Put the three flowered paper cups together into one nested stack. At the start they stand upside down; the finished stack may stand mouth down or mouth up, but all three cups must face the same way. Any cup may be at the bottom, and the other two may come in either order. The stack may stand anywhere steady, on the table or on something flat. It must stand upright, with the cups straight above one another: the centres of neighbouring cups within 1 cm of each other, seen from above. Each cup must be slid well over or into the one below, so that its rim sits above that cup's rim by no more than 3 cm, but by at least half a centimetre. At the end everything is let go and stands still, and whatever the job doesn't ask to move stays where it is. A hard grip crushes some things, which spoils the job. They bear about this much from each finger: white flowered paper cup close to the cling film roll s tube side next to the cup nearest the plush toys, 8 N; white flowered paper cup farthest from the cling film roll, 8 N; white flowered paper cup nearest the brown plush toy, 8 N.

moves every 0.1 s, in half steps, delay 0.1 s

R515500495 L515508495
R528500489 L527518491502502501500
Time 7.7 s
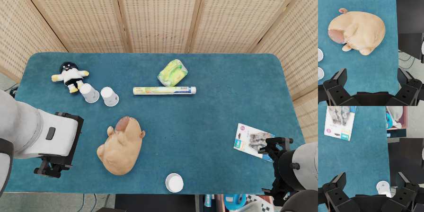C569 R567618250499600500488499401085e550533134 L441618266503600497488498401085e426532150

R553500479 L557536481502506501500
R578500469 L582554471502508501500
R584500463 L609574457502510501500
R582502459 L623586450503512502500
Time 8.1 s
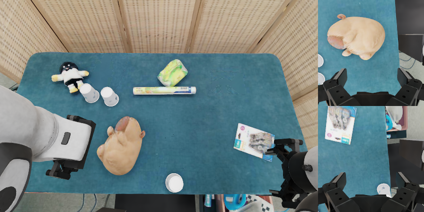C569 R573617249499600500486500401085e550533133 L448621264502600498484498401085e426532150

R561504463 L628592446503516502500
R545506467 L630594447502518501500
R527508472 L629594449502518501500
R515508476499496497500 L628594450501520503500
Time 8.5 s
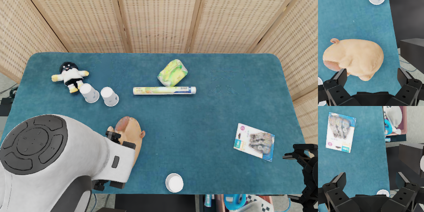C569 R582617247499600501486501401085e550533132 L467632257501600500475500403085e425531152

R510508480 L630596451499520502500
R507508481 L631598450497520501500
R506508483 L632598451496518500500
R508508484 L632600451496516500500
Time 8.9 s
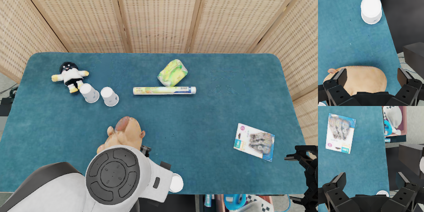C569 R583617246499600501486501401085e550534132 L486644250500600502463502407085e427528161

R508508484 L625592455496512500500
R508508484 L620584459496508500500
R508508484 L605572469494504499500
R508508484 L590564474494502501500
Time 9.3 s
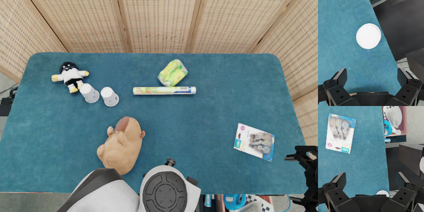C569 R583617246499600501486501401085e549534131 L503656243500600502456502410085e435525173

R508508484 L567550483
R506506487 L551540490
R504504490 L534528495
R503502495 L519520500
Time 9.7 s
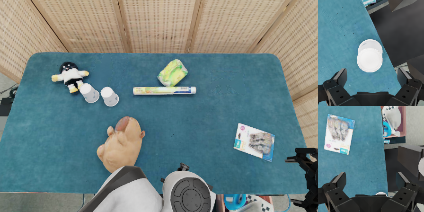C569 R583618244500600501487501401085e549534131 L513662240500600500454500411085e442525183

L511512502
L505510503
L503508502
L503508502
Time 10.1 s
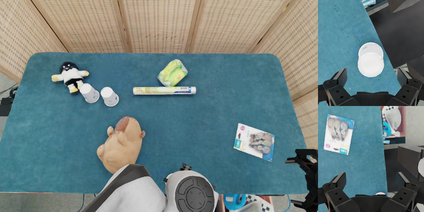C569 R583618244500600501487501401085e549535130 L514663240500600499455500411085e443525185

L503508502
L503508502
L503508502
L503508502
L503508502
L502506501
L501504503
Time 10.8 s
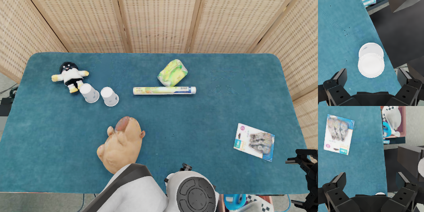C569 R584618244500600501487501401085e549535130 L514663240500600500455500411085e443525186

hold
hold
hold
hold
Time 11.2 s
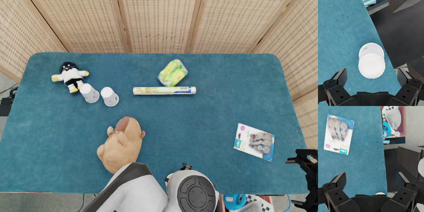C569 R584618244500600501487501401085e549535130 L515664240500600500455499411085e444525187

hold
L502512501500500500489
L504522500500500500489
L504538500498500499492
L504548500
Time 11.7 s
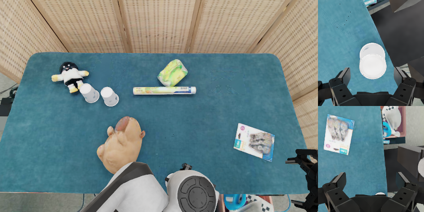C569 R584618244500600501487501401085e549535130 L515665240500600500455500411074e445526188

L502550501
L502550501
L500540500
L500530500
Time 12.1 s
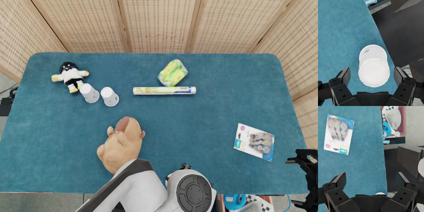C569 R584618244500600501487501401085e549535130 L515672241500600500455500411074e448527195

L502520501500500500483
L501512503500500500483
L501510503500500500486
L498510503500498500495
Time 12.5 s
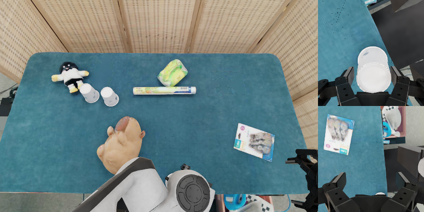C569 R584618244500600501487501401085e549535130 L516675240500600499455500411059e449528199

L498518503
L498526503
L496530502
L496530502
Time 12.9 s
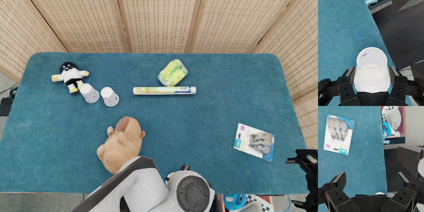C569 R584618244500600501487501401085e549535130 L516676240500600500455500411057e450528201

L496522502
L496520502
L494504499
L493490496
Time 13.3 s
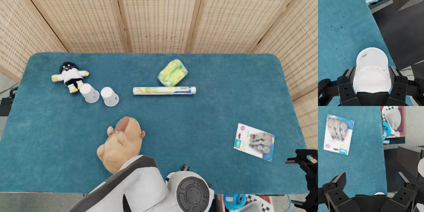C569 R584618244500600501487501401085e549535130 L516677240500600501455501411057e450529202

L482464510
L472440522
L456406541
L445378550
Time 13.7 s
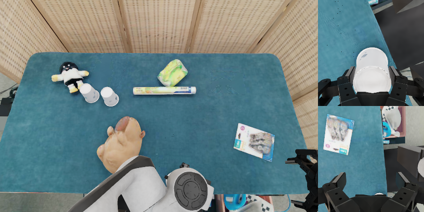C569 R584618244500600501487501401085e549534130 L515675242501600499457500410057e449528199

L444374548502506501500
L448380541502506501500
L456406525
L466430512
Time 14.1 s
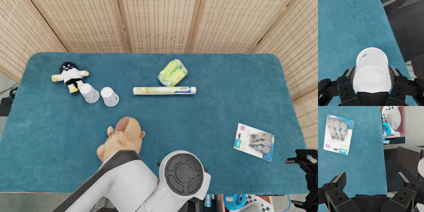C569 R584618244500600501487501401085e549534130 L509659251500600501457501410057e442525187

L477456500496504500500
L484474492496504500500
L490486489494504499500
L491490487494504499500
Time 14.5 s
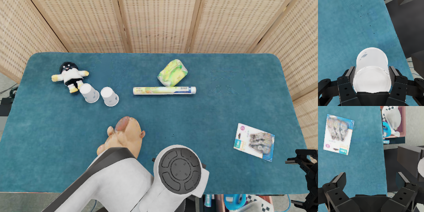C569 R584618244500600501487501401085e549534130 L507654253500600502457502410057e440525181

L491490487494504499500
L491490487494504499500
L491490487494504499500
L491490487494504499500
L494490491496504500500
L494490494
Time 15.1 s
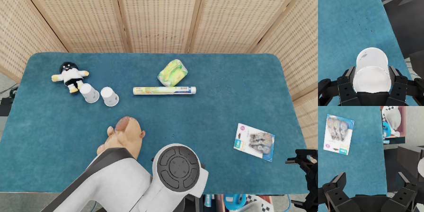C569 R584618244500600501487501401085e549534130 L506653252500600500457500410057e439525181

L499494494
L500496496
L500498496
L500500496
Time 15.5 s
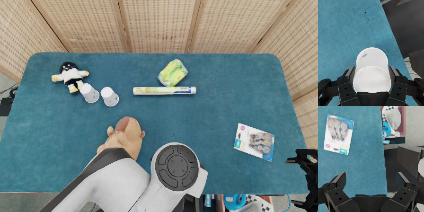C569 R584618244500600501487501401085e549534130 L506652252500600500456500410057e439525180

L500500496
L500500496
L500500496
L500500496
L500500496
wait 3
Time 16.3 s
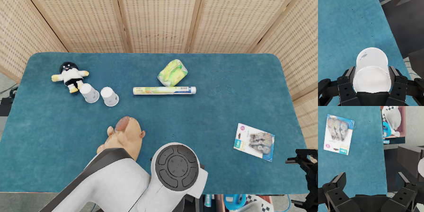C569 R584618244500600501487501401085e549534130 L506652252500600499455499410057e439525180

hold
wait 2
L491488511
L483478520
L466456543
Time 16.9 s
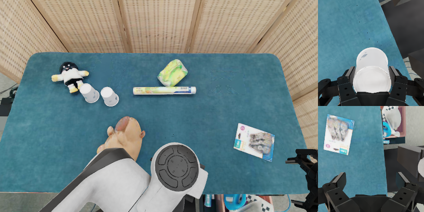C569 R584618244500600501487501401085e549534130 L505652252500600499455499411057e438525179

L454436563
L438420588
L426412607
L414418623
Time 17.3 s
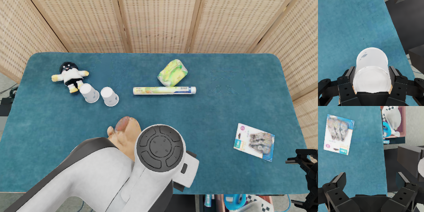C569 R584618244500600501487501401085e549534130 L499644260501600499456499410057e435525176

L405428629
L402446634
L400460638
L401480643
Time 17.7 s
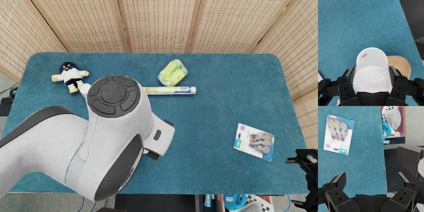C569 R584618244500600501487501401085e549534130 L485632276502600500456501410057e433525177

L402496649499502506500
L403516652497502505500
L402530653496502507500
L402548653496502507500
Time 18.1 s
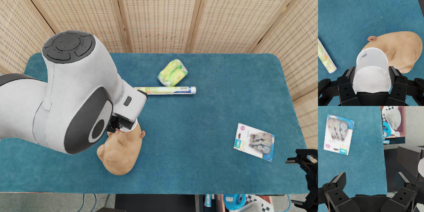C569 R584618244500600501487501401085e549534130 L470629294503600501456502410057e434524186

L403560654496502507500
L407576652499502506500
L409586653
L418594642
